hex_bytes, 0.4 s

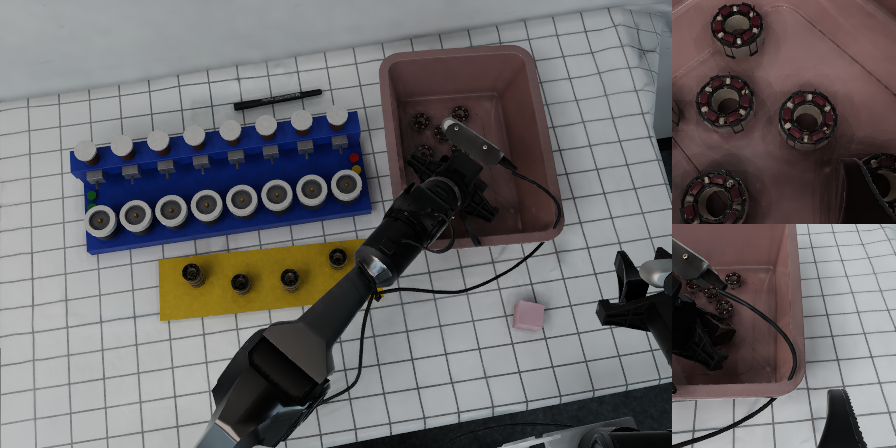R 340 719 184, -5 56 83, 100 -1 8, 37. L 193 926 368, 41 75 52, 78 1 -63, 24. Camera 953, 0 95 30, 100 0 0

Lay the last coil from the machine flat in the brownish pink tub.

8008008008008008009F8802804802800800800DAE
